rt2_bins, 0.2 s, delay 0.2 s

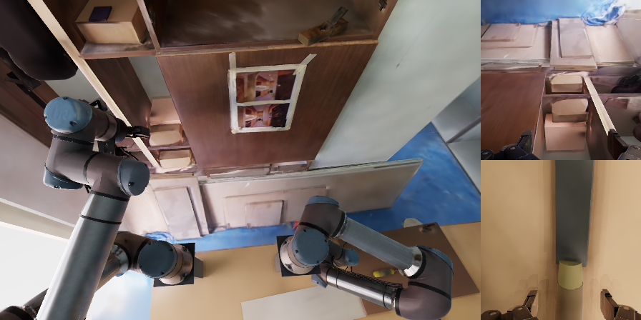R -6 -450 25, 3 34 -94, -99 11 0, 72. L 377 324 868, 47 1 -88, 1 100 2, 87. Camera -101 -26 1489, 49 -2 -87, -7 -100 -2

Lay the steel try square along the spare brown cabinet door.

0 128 128 129 128 128 128 168 128 128 128 128 128 128 0
